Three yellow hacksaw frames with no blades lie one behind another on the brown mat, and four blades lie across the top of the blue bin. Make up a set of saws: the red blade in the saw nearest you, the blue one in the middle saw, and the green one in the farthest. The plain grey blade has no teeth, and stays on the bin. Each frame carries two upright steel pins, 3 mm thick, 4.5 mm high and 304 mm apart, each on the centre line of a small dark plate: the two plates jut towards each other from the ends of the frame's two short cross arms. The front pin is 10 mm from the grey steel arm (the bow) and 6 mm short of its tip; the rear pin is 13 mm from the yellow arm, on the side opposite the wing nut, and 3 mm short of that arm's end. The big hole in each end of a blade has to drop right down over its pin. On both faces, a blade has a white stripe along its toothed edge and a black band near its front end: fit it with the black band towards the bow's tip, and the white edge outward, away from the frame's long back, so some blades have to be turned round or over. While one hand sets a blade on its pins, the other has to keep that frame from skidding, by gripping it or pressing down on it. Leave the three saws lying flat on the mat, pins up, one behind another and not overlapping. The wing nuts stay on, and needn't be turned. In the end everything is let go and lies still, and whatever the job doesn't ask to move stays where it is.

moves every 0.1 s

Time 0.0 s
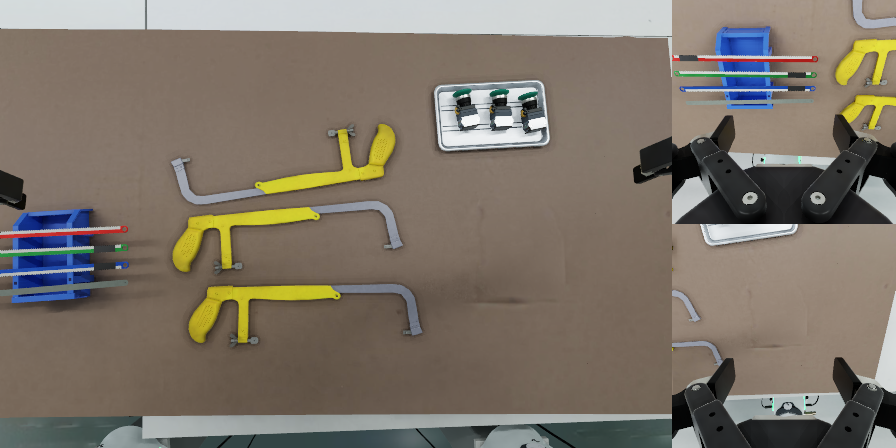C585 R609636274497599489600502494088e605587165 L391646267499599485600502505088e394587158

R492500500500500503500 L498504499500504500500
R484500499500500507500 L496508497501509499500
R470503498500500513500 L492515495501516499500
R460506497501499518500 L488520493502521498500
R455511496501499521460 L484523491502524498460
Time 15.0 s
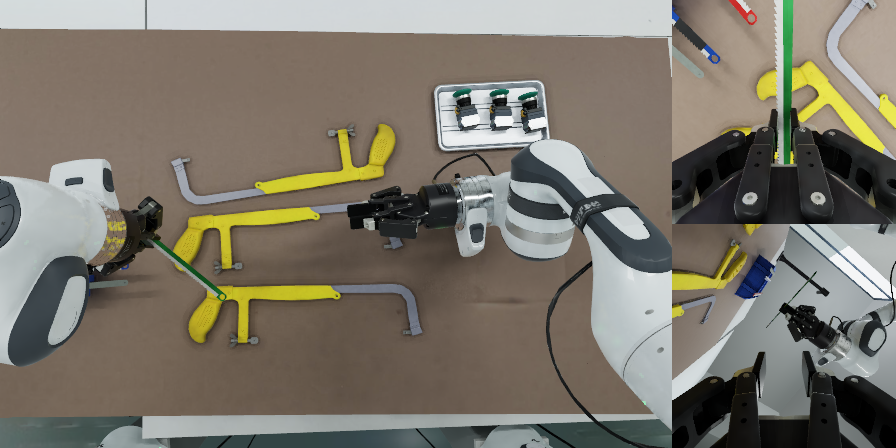C585 R510680268401501488507418444036e597599190 L430683258502600500560499580013e401586146

R502501500478500498500 L522500502499469501490
R502501500478501498500 L523500503499469501490
R502501500477501498500 L524500503499470501490
R501501500477501498500 L525500503499470501490
R501501500477501498500 L525500503499470501490
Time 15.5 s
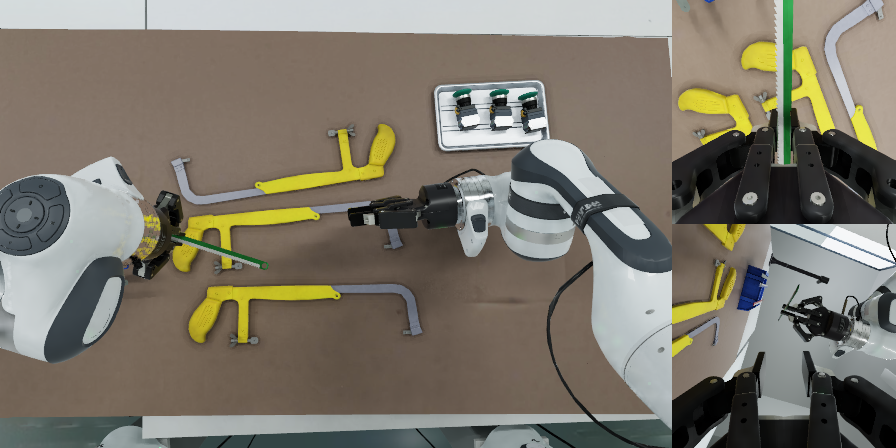C585 R510681268401501487503405470036e597599190 L441683259502600500527499596013e402586149

R500501500478501498500 L527500504499470501490
R500501500478501498500 L528499504499470501490
R487501499481501498500 L533500505499474502490
R475501498484501498500 L536500506499477502490
R472501498488502499500 L530500506500483503490
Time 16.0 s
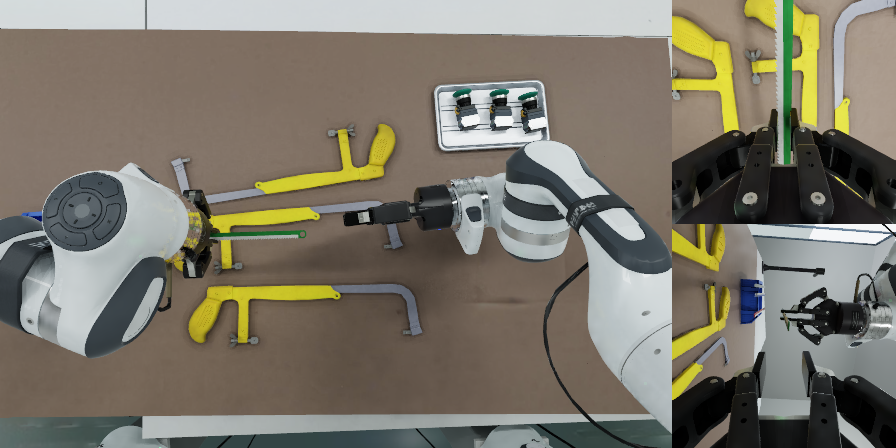C585 R508680266401500486501400494036e597599190 L453683259504600500498500600013e403587153

R468502500493502499500 L519500507500489503490
R469503502496503499500 L508500506500494504490
R472503503498503499500 L502500505500497504490
R475503505 L499500504501497504490
R479503506 L498500503501498504490
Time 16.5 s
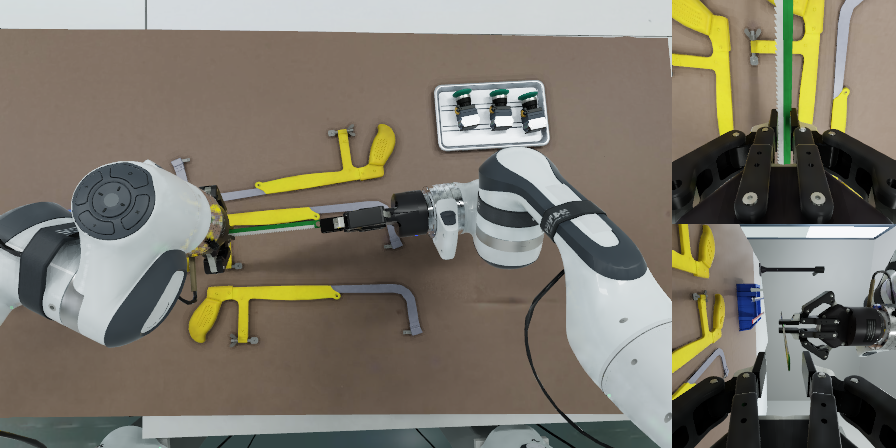C585 R498680264401500486500400500036e594599190 L460683261505600499490502599013e403587158

R482503508 L497500502501498505490
R484503508 L496500501501498505490
R485504509 L495500501501498505490
R486504509 L495500502502498504490
R486504509 L495500502502498504490
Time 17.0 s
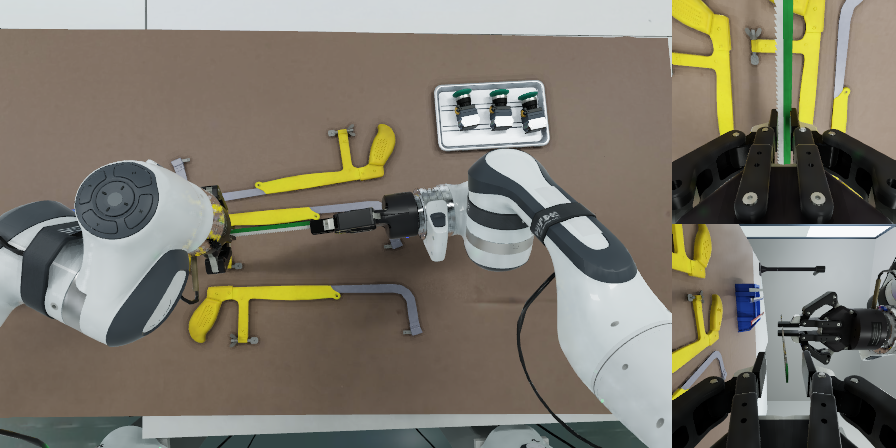C585 R494680263401500486500400500036e593599189 L461683260505600499490502599013e404588158

R485505509 L495500502502498504490
R488505509 L495500502502498504490
R490505509 L495500502502498504490
R492505510 L495500502502498504490
R493505510 L496500501501499504490
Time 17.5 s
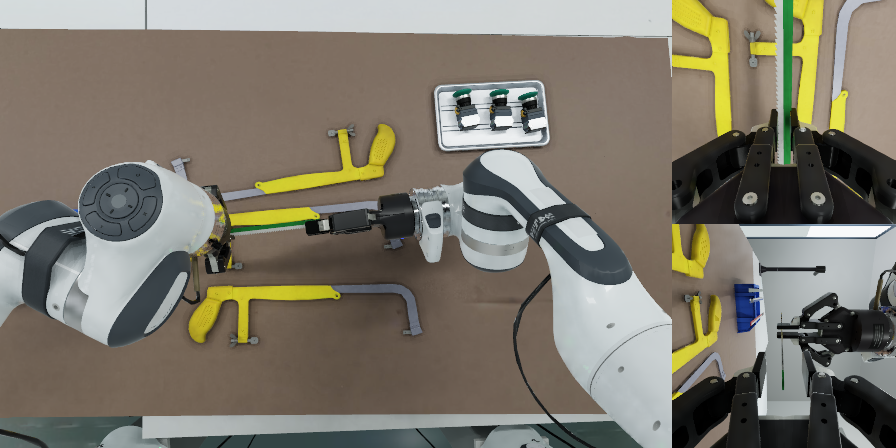C585 R493679263401500486500400500036e592599189 L460683261503600500489501599013e404588158

R493506510 L497499501
R493506510 L498499501
R493506510 L497499501
R493506510 L497500501
R493506510 L497500500
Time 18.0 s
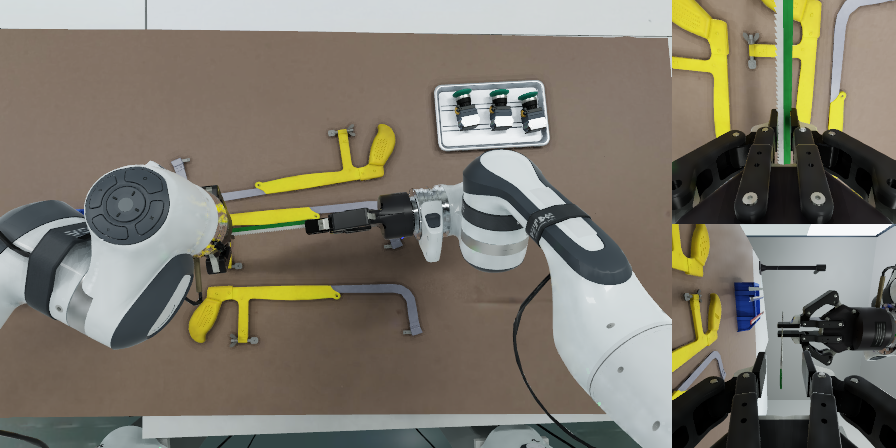C585 R492680263401500487500400500036e592599189 L460683261501600500489500599013e404588158

R494505508 L497500500
R495505506 L497500500
R498504505 L497500501
R499503504 L497500501
R500502504 L498500501
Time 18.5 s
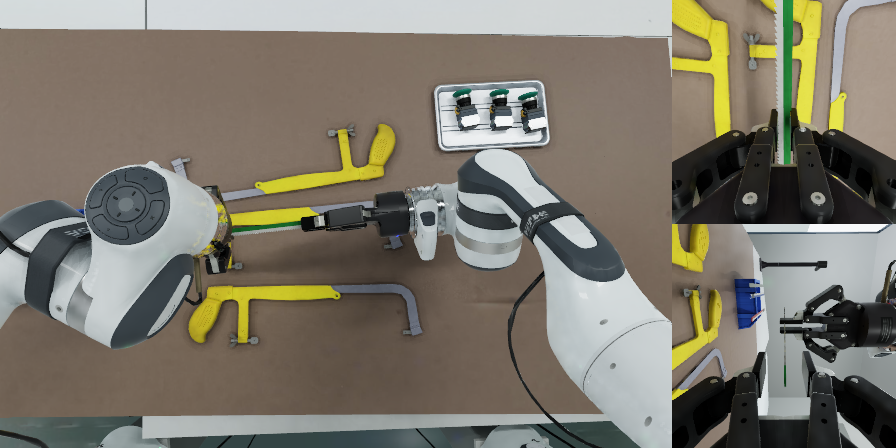C585 R491680265401500488500400500036e591600190 L460683261501600500489500599013e404588158

R500501503 L498500501
R500501503 L498500501
R501502502 L498500501
R501502502 L498500501
R501502502
R501502502
R501502502
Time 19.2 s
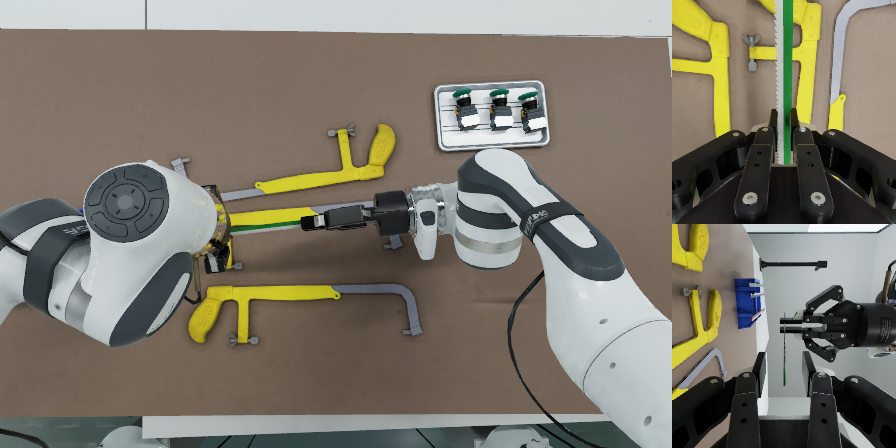C585 R491681265401500488500400500036e591600190 L459683261501600500489500599013e404588158

R501502502
R501501502
hold
hold
hold
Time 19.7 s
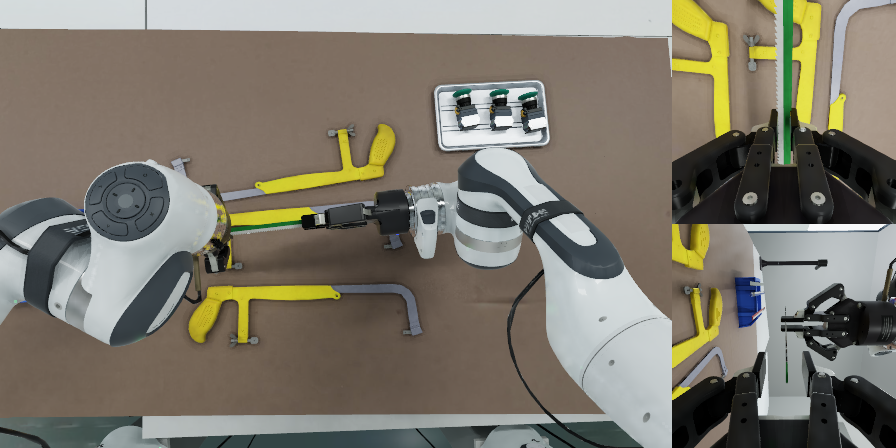C585 R491681265401500488500400500036e591600191 L459683261501600500489500599013e404588159

hold
hold
hold
R499500499500499500464
R500499499500500500464
R500499499500500500464
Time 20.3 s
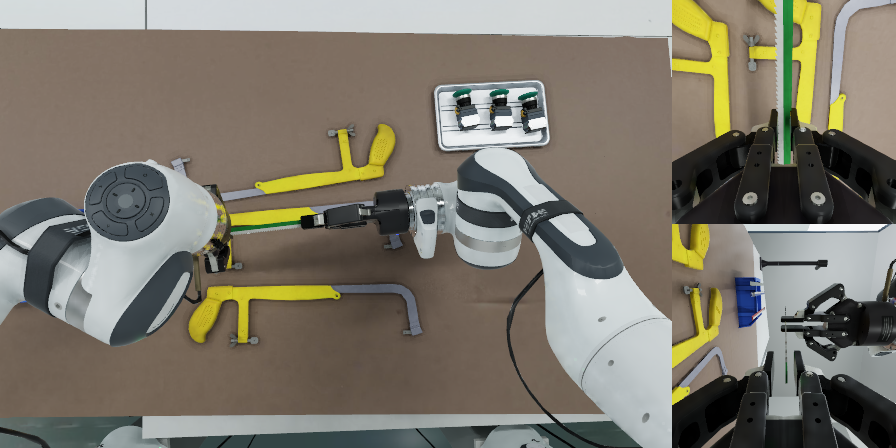C585 R491681265401500488500400500013e591600191 L459683261501600500489500599013e404588159

R500500499500500500480
R500500500500500500494
hold
hold
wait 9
L500500500501500500524
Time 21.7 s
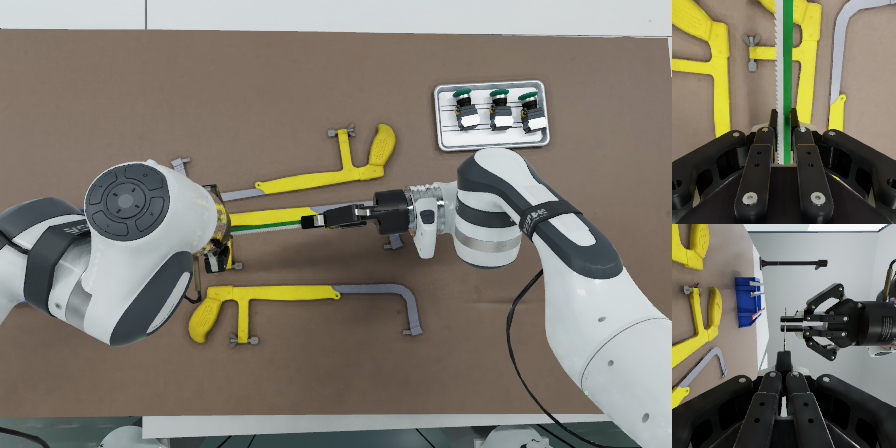C585 R491681265401500488500400500002e591600191 L459683261501600500489500599013e404588159

L500500500501500500524
L500500500501500500524
L500500500501500500514
hold
hold
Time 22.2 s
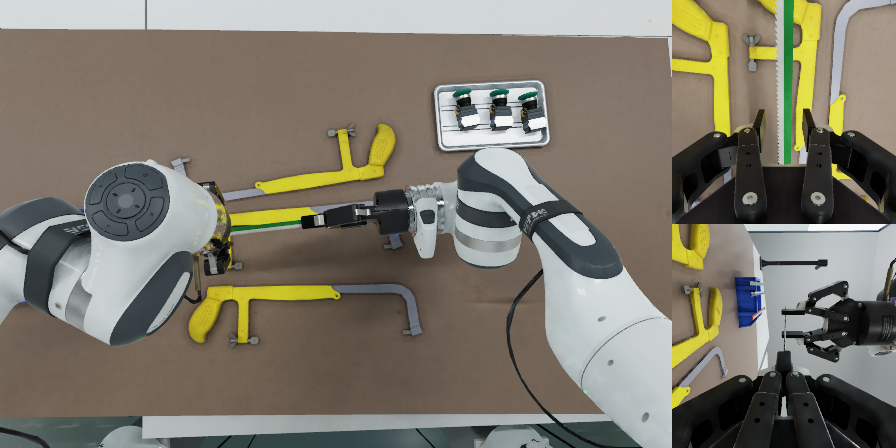C585 R491681265401500488500400500002e591600191 L459683261501600500489500599037e404588159

hold
hold
hold
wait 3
R500499499512500501498 L499499498
R500499499523500503498 L499497498
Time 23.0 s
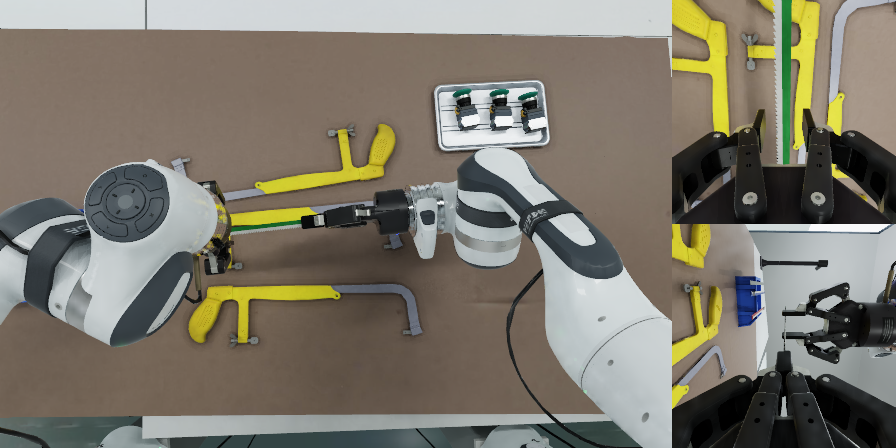C585 R491681265401500488500400495002e591600191 L460682261501600500489500599037e404588159

R500500499544499505498 L499497498
R500500499559499507498 L499498498
R500500499570499508498 L499499498
R500500499574499508498 L499500498
R501500498576499508498 L499501498
